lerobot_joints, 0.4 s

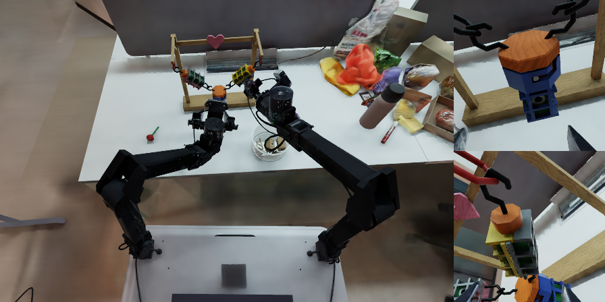R joints 28 93 72 10 5 61, 473 -55 277, 89 40 -22, 3 -53 -85, 58. L joints -39 103 59 28 -38 -1, 454 74 172, 97 0 -25, -4 -99 -15, 72. Camera -95 13 865, 48 2 -87, 1 -100 -1
{"right_j1.pos": 28.0, "right_j2.pos": 93.4, "right_j3.pos": 72.5, "right_j4.pos": 10.2, "right_j5.pos": 5.3, "right_j6.pos": 61.2, "right_grip.pos": 66, "left_j1.pos": -39.4, "left_j2.pos": 103.1, "left_j3.pos": 59.4, "left_j4.pos": 27.6, "left_j5.pos": -38.2, "left_j6.pos": -0.6, "left_grip.pos": 82}

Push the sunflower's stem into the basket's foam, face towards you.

{"right_j1.pos": 22.6, "right_j2.pos": 92.7, "right_j3.pos": 70.3, "right_j4.pos": 8.3, "right_j5.pos": -11.8, "right_j6.pos": 74.8, "right_grip.pos": 67, "left_j1.pos": -36.3, "left_j2.pos": 94.4, "left_j3.pos": 56.7, "left_j4.pos": 8.4, "left_j5.pos": -28.2, "left_j6.pos": 5.8, "left_grip.pos": 83}
